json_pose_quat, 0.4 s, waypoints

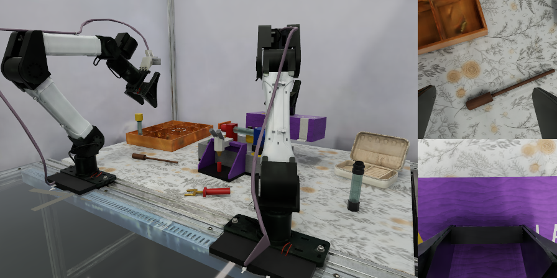R 547 -133 184, 82 -13 -56, -14 -99 3, 60. L 267 290 217, 74 -19 -65, -25 -97 0, 92. Camera -482 -471 350, 81 53 -26, 55 -84 -1
{"right": {"position": [0.547, -0.133, 0.184], "rotation": [0.043, 0.882, -0.055, 0.467], "gripper": 0.060}, "left": {"position": [0.267, 0.290, 0.217], "rotation": [0.052, 0.901, -0.113, 0.417], "gripper": 0.092}}

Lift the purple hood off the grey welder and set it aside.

{"right": {"position": [0.574, -0.143, 0.145], "rotation": [0.030, 0.864, -0.053, 0.499], "gripper": 0.019}, "left": {"rotation": [0.052, 0.901, -0.113, 0.416]}}
